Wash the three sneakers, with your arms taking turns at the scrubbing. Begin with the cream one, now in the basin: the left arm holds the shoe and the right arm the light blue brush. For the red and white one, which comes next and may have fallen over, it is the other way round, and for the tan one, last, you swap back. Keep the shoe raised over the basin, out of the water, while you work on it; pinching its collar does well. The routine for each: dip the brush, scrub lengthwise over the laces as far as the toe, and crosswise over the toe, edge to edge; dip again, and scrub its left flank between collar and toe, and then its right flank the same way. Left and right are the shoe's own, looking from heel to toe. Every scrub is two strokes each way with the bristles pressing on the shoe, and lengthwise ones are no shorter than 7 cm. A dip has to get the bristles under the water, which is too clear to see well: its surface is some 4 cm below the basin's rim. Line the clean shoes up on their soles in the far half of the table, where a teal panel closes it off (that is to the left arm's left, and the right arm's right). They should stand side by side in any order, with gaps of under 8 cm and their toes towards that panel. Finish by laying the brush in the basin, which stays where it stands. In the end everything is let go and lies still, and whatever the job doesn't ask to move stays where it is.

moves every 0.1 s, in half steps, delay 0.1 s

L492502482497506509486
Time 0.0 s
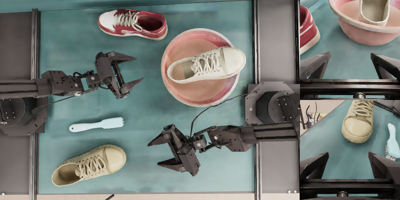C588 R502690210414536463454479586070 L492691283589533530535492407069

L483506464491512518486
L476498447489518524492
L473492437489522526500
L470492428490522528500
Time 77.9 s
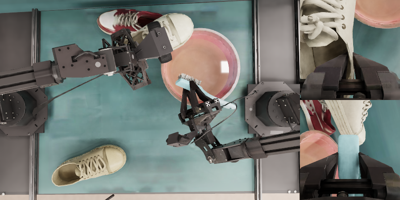C588 R525665268465514592535410527031 L492665285529593522541509409003

R440516515470522530490 L435538498502464501497
R439518516472522530490 L434542500502464501497
R437518516472522532490 L432544499501466503497
R439522516470520532490 L430548500501464503497
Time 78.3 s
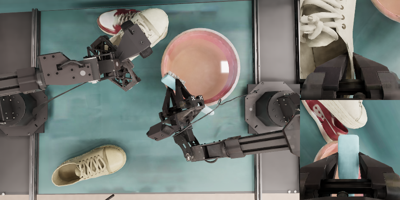C588 R515670269473525593554423536031 L481669285525593528563507423003

R438522518470520532490 L430550500501464503497
R440526519472520532490 L430552500501464503497
R441528522472520530490 L430554499501466504497
R441530522472520530490 L430556499501466504497
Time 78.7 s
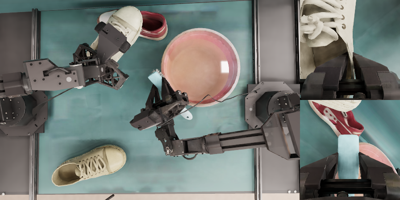C588 R505676272480536591571441539031 L469674284520593532581503441003

R441532522472520532490 L428558500501466504497
R445534523472522532490 L428560500500466506497
R447534524473520533490 L427562502500466506497
R449534524473520533490 L427566502501466509497
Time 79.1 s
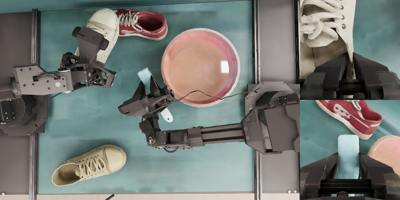C588 R496685275484548586585461537031 L458681283515593534593499463003

R449534524474520531490 L428564504501466509497
R464516519482512521490 L448550503500480511497
R468512518484512520490 L452546504501482509497
R467512514484512522490 L451544506501480509497
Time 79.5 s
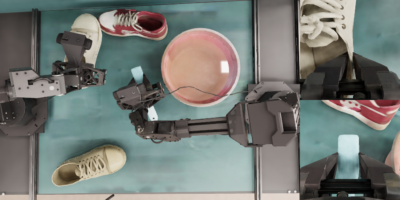C588 R489693278487557581593478531031 L449687282510593536598496482003

R467512514484510522490 L449546505500480511497
R476500515490506516490 L460540505502488513497
R479496516493506514490 L464538506502492513497
R478492513493506514490 L466534505502492511497
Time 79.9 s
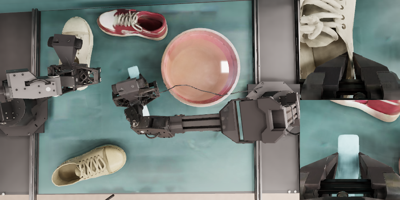C588 R486699279486561578596488526031 L444691282508593536600494493003

R481492512493506514490 L464536506500490513497
R481492512492504512490 L466534507502492513497
R481490512494504511490 L466534505502492513497
R483488513494504511490 L466534505502494513497
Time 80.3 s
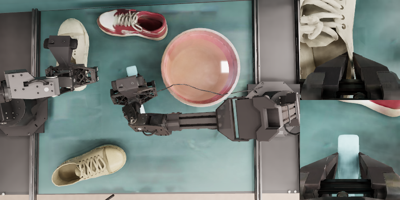C588 R484701279486564576597494523031 L441693282506593536600493500003

R483490513493504513490 L467532503500494513497
R483486511494502511490 L471528504500496513497
R488480511497502509490 L475528506501498515497
R490476509499500508490 L479526505501500515497
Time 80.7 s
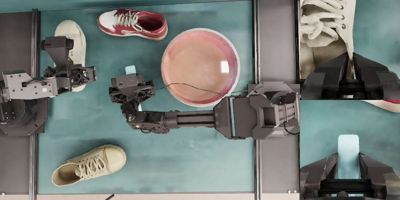C588 R482704280486566574598497521031 L439694282506593536600492504003

R490476509500500506490 L479526505501502515497
R491476507 L479526505501502515497
R491476507 L479524505501502515497
R493478508 L484522503499502515497
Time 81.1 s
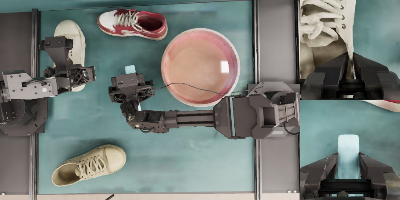C588 R482703280486566574598498520031 L438695282505593536600493504003

R492478504 L489514502500500511497
R495482502 L494508500
R496482501
R496486499
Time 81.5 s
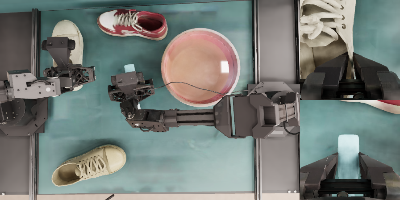C588 R482702281486566574598499520031 L436697283500593536600499504003

R498492499
hold
hold
hold
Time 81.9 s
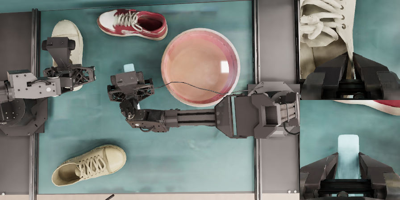C588 R481701281485566574598500520031 L436697283499593536600499504003

hold
R500510500 L501508498498504499497
R500516500498498499490 L503514499498506499497
R499522502 L501518498499506502497
R503522503 L501514498
R507528505 L500514500
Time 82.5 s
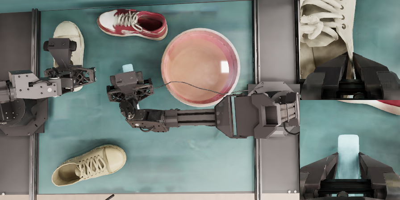C588 R480701281483566573598501522031 L436699282500593536600500502003

R508534503 L502514501
R508536501 L500516500
R511540504 L500512500
R510540501 L503510499
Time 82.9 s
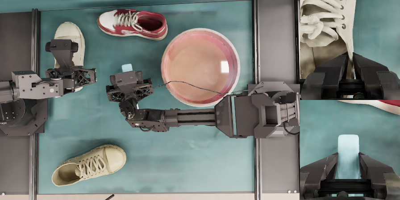C588 R480701281482566573598503522031 L436701282500593536600500501003

R512540502498502493490 L503506499
R513538505498502493490
R514536503498502493490
R516536503500502494490
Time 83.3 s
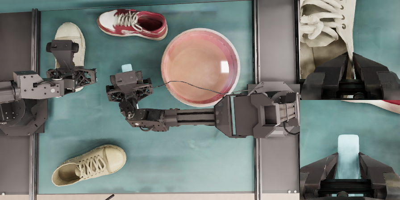C588 R479702281481566573597503522031 L436702282499593536600500501003

R515534501500502494490
R512526502500502494490
R506516500
R503508499
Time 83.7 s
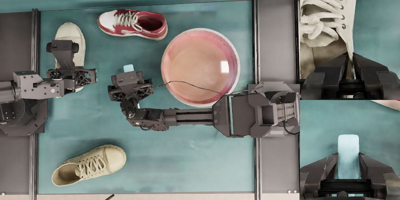C588 R481706281483567573598501522031 L436702282500593536600500501003

R502504501
hold
hold
hold
R500500500500500500523 L499500502498502499529
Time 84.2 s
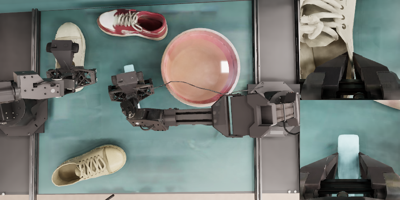C588 R481706281484567573598500521031 L436702282500593536600500501003

R499500502500500500523 L500500500498502499529
R500500500500500500518 L500500500499500497520
hold
hold
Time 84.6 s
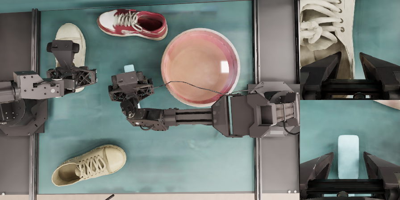C588 R481706281484567573598500521052 L436702282500593536600500499030

hold
hold
R501488498 L499488497
R501474496 L498478493
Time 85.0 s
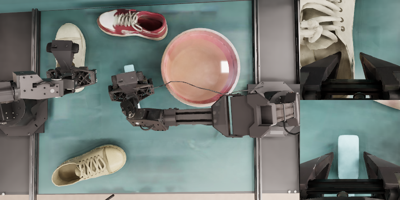C588 R481706281484567573598500521052 L436702282501593536600499499030

R501450490 L501458485
R500426483 L505442479
R498410489497494503480 L513424471
R493410489493488502480 L514414467
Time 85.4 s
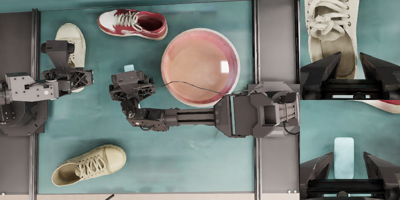C588 R483702282487567573598496520048 L435696280499594535600500501030

R492418497490482499489 L519422471503500499525
R497430508489480496500 L525432477506500500525
R501438520487476495500 L533446484509500499514
R505446527486474493500 L538454488513498500500
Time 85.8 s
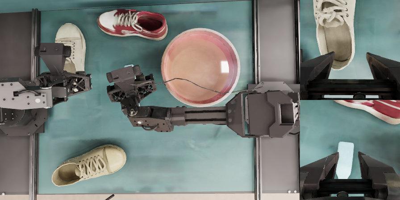C588 R482693281483571569595494530033 L436685275498593536600501501053

R506452532486472493500 L545468493515498501500
R506456532486470493500 L551478495516498502500
R509462533483468494500 L555488500518498502500
R513466536483466494500 L557494501518496502500
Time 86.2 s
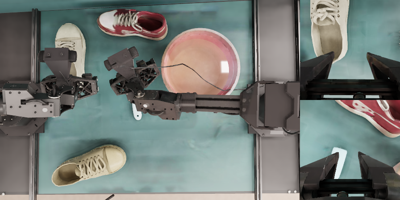C588 R484687287478579557586488549033 L443680274496590544600502504055

R512470538485466495500 L560500504521496501500
R514472539485466495500 L564504506521496501500
R514476539486466497500 L566510506521498501500
R516476540486466497500 L565514508522498499500
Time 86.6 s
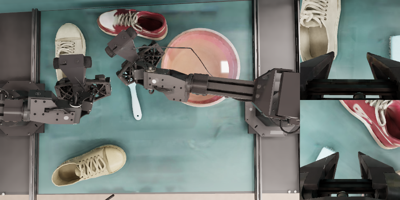C588 R487686295474586544572487568033 L452681275493584554600503508055

R518480540485466499500 L568516507523498500500
R518480540487466500500 L568518507523496500500
R519484541487466500500 L567522509523496500500
R520486539489466502500 L567522509523496500500
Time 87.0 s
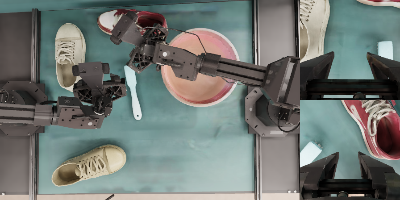C588 R491686303471591530553489584033 L461685277490576564599503512055

R520486539489468502500 L567522509523498500500
R520486539488468504500 L563524508524498498500
R512484521492480506500 L545512503516500497500
R508482520494484506500 L542508502514500496500
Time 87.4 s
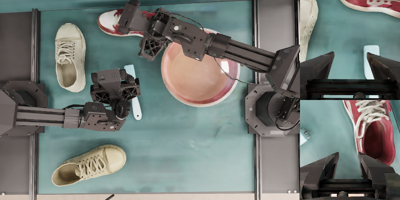C588 R496687309470594518535493593033 L470690279487568572599503515055

R507484515494480506500 L541508504514500496500
R508486518494480506500 L541510504516500497500
R505484515495490507500 L530506500511500498500
R504486514495492507500 L526502499510500497500
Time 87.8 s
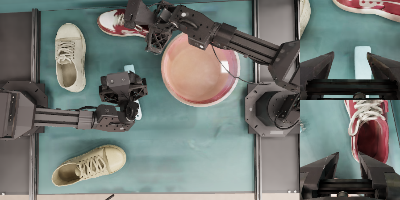C588 R499688314468594510523498597033 L475694281486562577599502516055

R500486511497490508500 L526498499510500497500
R499488508498490506500 L526500499510502497500
R501490509496490505500 L527498497508502496500
R502492507496490505500 L525500496508500496500
